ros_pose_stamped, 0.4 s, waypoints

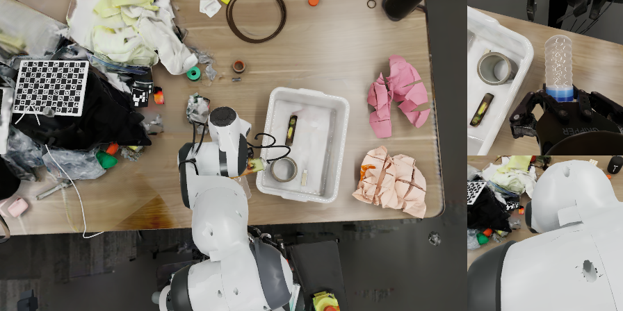R 486 57 66, -33 -6 -94, -21 98 1, 61. Camera 404 61 1352, 10 -1 -100, -9 -100 0
pose: {position: {x: 0.4862, y: 0.0568, z: 0.0657}, orientation: {x: 0.105, y: -0.979, z: 0.011, w: 0.172}}
gripper: {position: 0.0607}

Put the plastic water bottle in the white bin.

pose: {position: {x: 0.4989, y: 0.0122, z: 0.1465}, orientation: {x: 0.043, y: -0.984, z: 0.006, w: 0.174}}
gripper: {position: 0.0203}
